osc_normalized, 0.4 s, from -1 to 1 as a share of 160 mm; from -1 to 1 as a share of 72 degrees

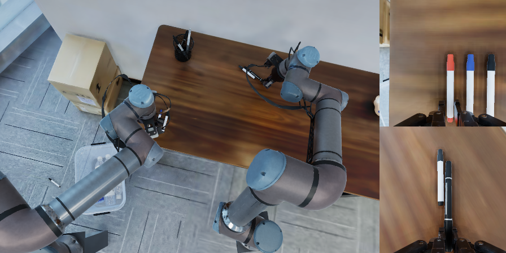R 647 -535 756, 17 15 -97, 67 -75 -1, 12. L 489 7 756, -1 1 -100, -32 -95 0, 16. Camera 138 -74 1854, 28 -8 -96, -10 -99 5

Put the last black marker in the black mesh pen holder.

[-0.011, -0.008, 0.276, -0.005, 0.006, 0.000, 0.99, -0.070, 0.023, 0.358, 0.000, 0.000, 0.000, 0.64]
